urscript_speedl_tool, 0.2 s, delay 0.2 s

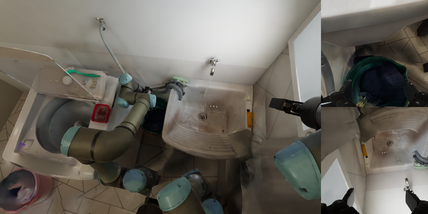R 338 488 186, 13 89 44, -94 -3 33, 87. L -179 1089 505, 36 93 -7, -36 7 -93, 87. Camera 1525, -9 92 39, 100 10 0

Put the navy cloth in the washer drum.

speedl(in_tool([0.000, 0.000, 0.000, 0.00, 0.00, 0.00]), a=5) # right
rq_move(0) # right
speedl(in_tool([-0.111, 0.019, 0.274, 0.00, 0.00, 0.00]), a=5) # left
rq_move(0) # left
